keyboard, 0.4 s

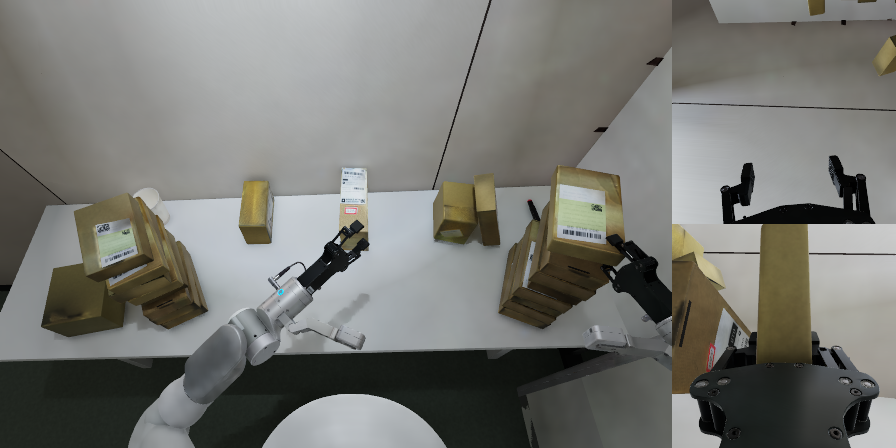R 460 627 296, -28 14 95, -5 -99 13, 38. L 14 624 330, 74 -15 65, 16 99 5, 70. Camera 1030, -4 87 50, 100 4 0

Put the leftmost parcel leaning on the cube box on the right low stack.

R> d14 f2 s3 i1 e2 j1 x38
